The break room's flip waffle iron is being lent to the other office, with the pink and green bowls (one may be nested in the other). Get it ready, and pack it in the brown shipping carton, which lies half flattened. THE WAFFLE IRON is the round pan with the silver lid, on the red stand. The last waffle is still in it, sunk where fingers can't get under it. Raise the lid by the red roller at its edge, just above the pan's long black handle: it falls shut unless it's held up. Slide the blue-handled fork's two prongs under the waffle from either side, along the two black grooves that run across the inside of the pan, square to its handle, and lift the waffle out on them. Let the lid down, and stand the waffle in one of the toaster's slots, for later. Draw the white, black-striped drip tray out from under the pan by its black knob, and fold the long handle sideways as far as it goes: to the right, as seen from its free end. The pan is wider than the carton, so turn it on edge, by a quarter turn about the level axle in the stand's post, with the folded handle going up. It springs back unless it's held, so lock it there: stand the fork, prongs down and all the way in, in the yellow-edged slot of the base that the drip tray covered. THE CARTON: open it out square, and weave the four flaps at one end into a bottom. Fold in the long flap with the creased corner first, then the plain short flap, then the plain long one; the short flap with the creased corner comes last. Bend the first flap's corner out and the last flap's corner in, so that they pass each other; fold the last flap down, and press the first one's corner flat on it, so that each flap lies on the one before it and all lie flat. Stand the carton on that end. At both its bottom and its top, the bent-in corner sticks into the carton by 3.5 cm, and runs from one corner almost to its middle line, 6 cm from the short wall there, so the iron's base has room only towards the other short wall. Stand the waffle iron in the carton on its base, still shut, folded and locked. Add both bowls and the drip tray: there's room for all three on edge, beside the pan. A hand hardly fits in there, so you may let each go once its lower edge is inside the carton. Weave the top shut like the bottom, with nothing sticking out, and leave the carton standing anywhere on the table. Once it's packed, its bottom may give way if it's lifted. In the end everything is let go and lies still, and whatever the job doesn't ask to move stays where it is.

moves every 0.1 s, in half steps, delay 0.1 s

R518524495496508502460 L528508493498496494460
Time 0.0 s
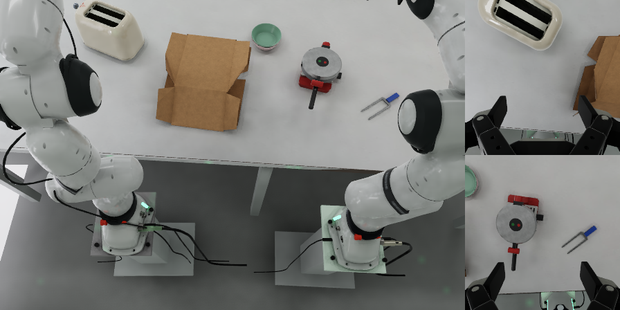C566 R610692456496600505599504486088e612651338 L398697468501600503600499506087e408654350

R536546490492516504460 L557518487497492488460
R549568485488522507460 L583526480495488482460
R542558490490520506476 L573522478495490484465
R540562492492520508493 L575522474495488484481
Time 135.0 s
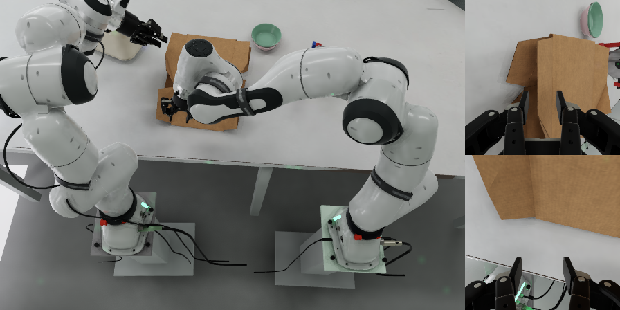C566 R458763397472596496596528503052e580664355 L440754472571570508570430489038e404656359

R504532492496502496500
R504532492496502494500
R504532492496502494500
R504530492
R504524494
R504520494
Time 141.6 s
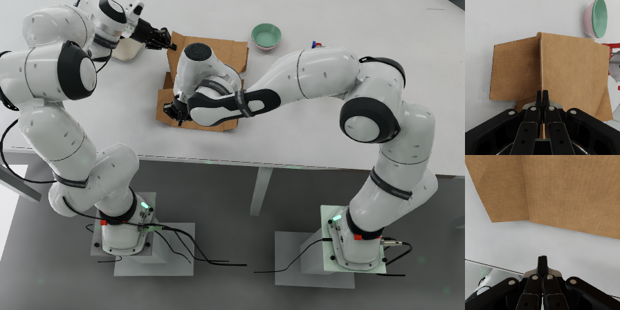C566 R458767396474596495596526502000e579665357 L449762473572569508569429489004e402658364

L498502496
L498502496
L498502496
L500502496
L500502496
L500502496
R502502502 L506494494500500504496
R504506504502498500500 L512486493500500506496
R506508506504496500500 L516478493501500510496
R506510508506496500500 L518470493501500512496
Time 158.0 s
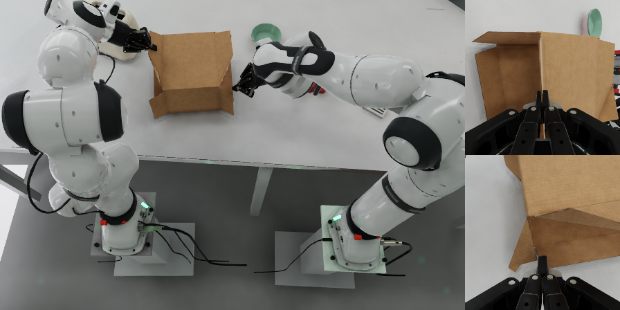C566 R504757426437577507509498600000e601652336 L436745457566572520574432502004e423653336

R507406516 L498504500
R487432515 L498504500
R473458513494500498500 L498504500
R470480510494500496500 L498504500
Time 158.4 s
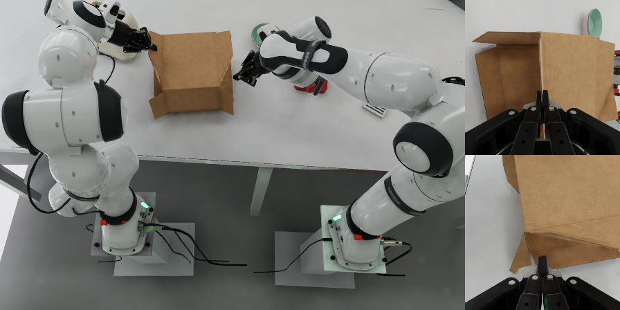C566 R504745428435576508509498600000e604651332 L436745457566572520574432502004e423653336

R468490510494500496500 L498504500
R465498512494500496500 L498504500
R463500514494500494500 L498504500
R463506516496500494500 L498504500
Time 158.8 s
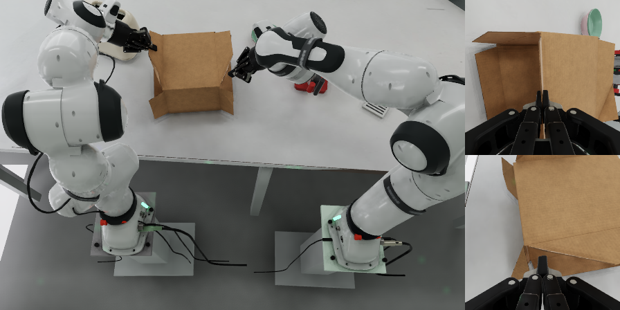C566 R500743429435575507509498600000e603651334 L436745457566572520574432502004e423653336

R463508518496500494500 L498504500
R473506515 L498504500
R483504513 L498504500
R491502510 L498504500
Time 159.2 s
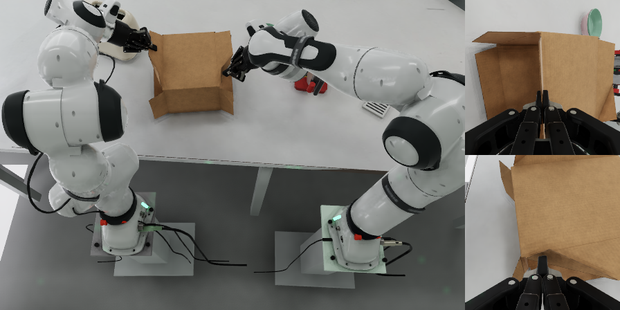C566 R495744430435576506509499600000e600652337 L436745457566572520574432502004e423653336

R494500508 L498504500
R505472512 L498504500
R515446515 L498504500
R523424527 L498504500
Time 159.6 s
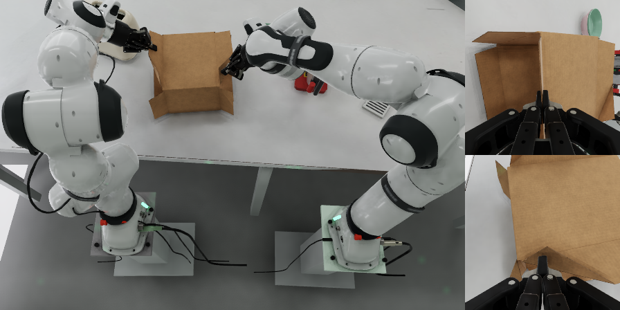C566 R494743432437577507509499600000e599652338 L436745457566572520574432502004e423653336

R534412536 L498504500
R531430555 L498504500
R524456571 L498504500
R514480569 L498504500
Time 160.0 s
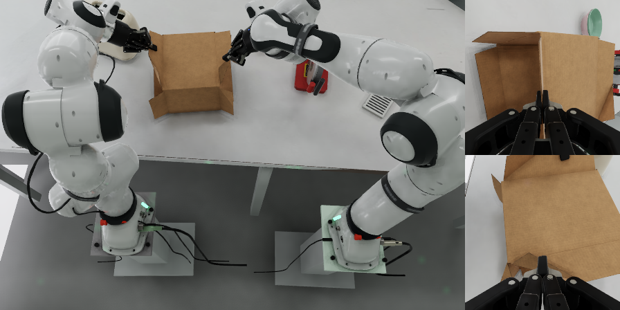C566 R496732439436577507509499600000e600652339 L436745457566572520574432502004e423653336

R502500582 L498504500
R494510588 L498504500
R492512588 L498504500
R495508566 L498504500
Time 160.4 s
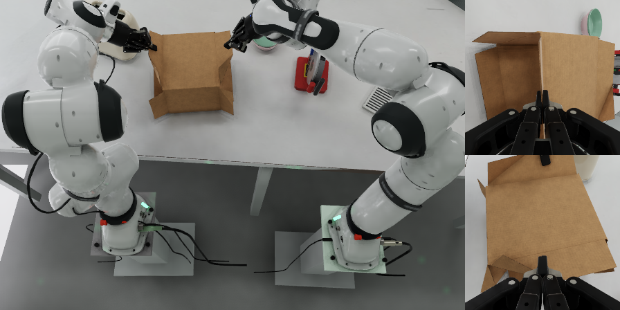C566 R497731449436577507510499599000e597654344 L436745457566572520574432502004e423653336

R497504556 L498504500
R500498546 L498504500
R502494540 L498504500
R506494536 L498504500
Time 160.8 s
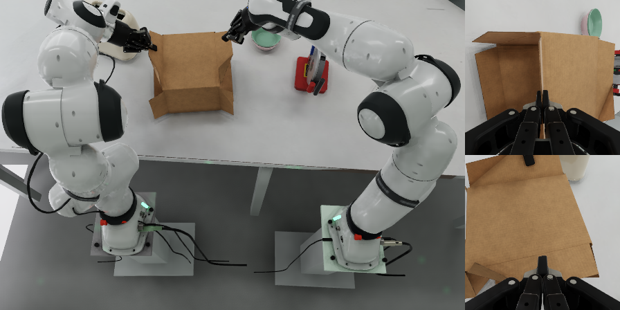C566 R495732458436577507511500599000e593657351 L436745457566572520574432502004e423653336

R506496532 L498504500
R507498528 L498504500
R507500526 L498504500
R507500524 L498504500
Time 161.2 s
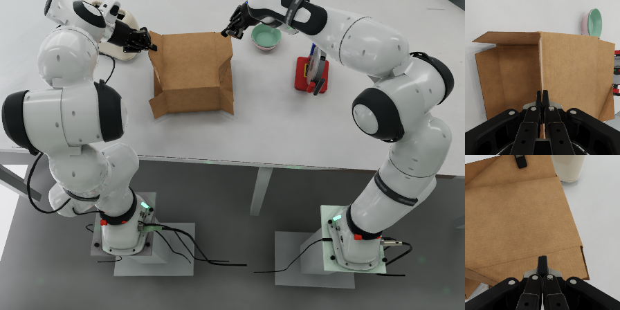C566 R494732462436577507511500599000e591659354 L436745457566572520574432502004e423653336

R507498524 L498504500
R509498520 L498504500
R509498514 L498504500
R510498507 L498504500
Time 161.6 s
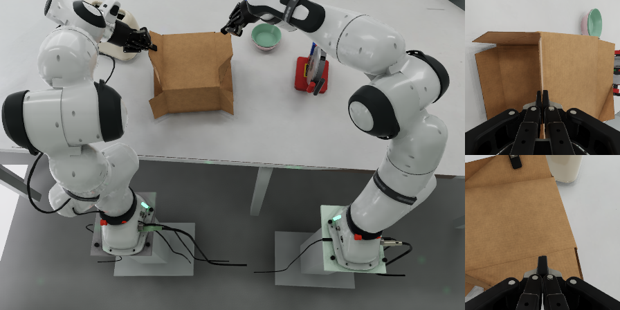C566 R494732465436577507511500599000e590660356 L436745457566572520574432502004e423653336

R510496503 L498504500
R512496501 L498504500
R512496501 L498504500
R512496501 L498504500
R512498501 L498504500
R512498499 L498504500
R512498499 L498504500
R512498499 L498504500
R512498499 L498504500
R512498499 L498504500
